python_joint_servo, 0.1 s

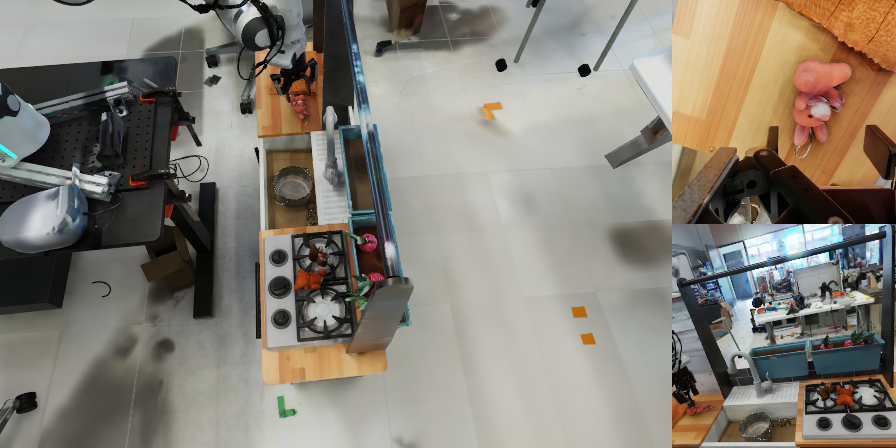R joints 12 65 8 -79 -18 144 96, 675 223 179, 4 -3 -100, 91 41 3, 66. Camera 717 -680 1100, 4 44 -90, 100 -7 1
arm.servo_j([0.207, 1.140, 0.137, -1.373, -0.316, 2.519, 1.673])
arm.gripper.move(0.066)

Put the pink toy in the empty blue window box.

arm.servo_j([0.208, 1.168, 0.136, -1.351, -0.316, 2.525, 1.671])
